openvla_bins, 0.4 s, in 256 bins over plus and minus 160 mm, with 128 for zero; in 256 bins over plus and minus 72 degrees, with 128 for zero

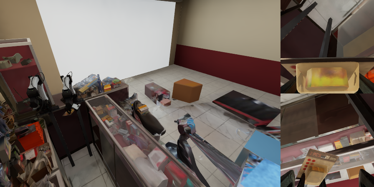R -947 160 1381, 35 63 69, -39 -57 72, 74. L -761 191 1443, -19 77 60, -11 59 -80, 60. Camera 1142, 0 -87 -50

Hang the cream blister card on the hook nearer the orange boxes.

143 131 137 137 134 129 196 81 120 124 135 104 118 130
